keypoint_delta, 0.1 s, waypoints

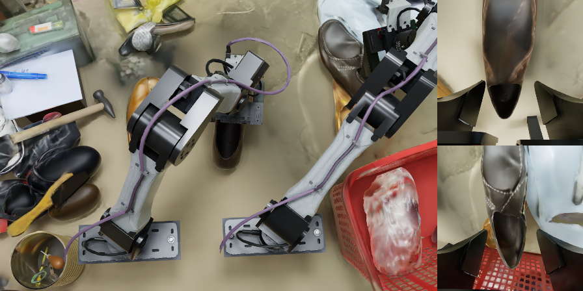R 379 1091 482, -33 90 27, 91 23 34, 86. L 34 1153 376, 5 96 28, 100 -3 -7, 87. Camera 1245, 0 97 26, 100 0 0

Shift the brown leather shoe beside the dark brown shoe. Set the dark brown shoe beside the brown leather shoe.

R491533508480483477474512467 L499549497498505494489499494
